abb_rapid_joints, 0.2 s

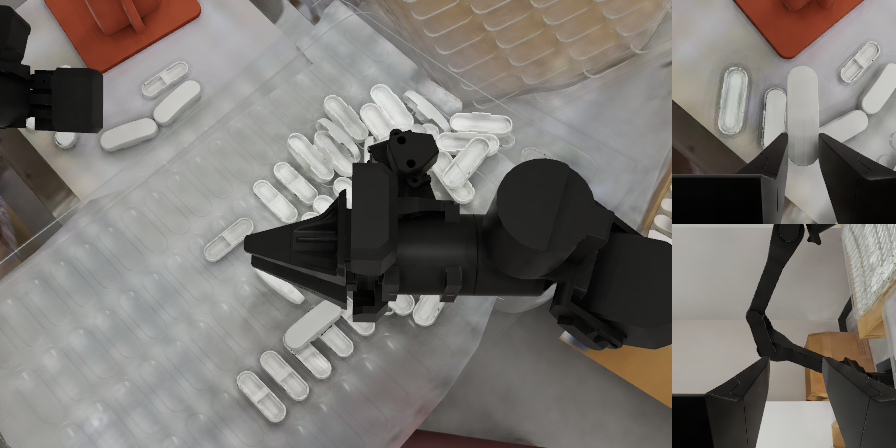R joints 9 78 51 27 -19 90, 172 13 311, 19 98 -1, 0 -1 -100, 33. L joints 40 115 90 -40 6 -5, 450 231 91, 37 -23 -90, -28 -95 13, 17. Camera 7 -19 829, 32 -4 -95, -17 -99 -2
T_ROB_R: MoveAbsJ [8.7,78.4,50.8,27.0,-18.8,89.8], vmax, fine, tool0;
T_ROB_R: g_MoveTo 33.0;
T_ROB_L: MoveAbsJ [39.6,114.6,90.3,-40.3,5.7,-5.2], vmax, fine, tool0;
T_ROB_L: g_MoveTo 16.5;

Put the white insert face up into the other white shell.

T_ROB_R: g_MoveTo 33.5;
T_ROB_L: MoveAbsJ [42.9,120.6,95.4,-45.5,3.7,3.3], vmax, fine, tool0;
T_ROB_L: g_MoveTo 12.7;
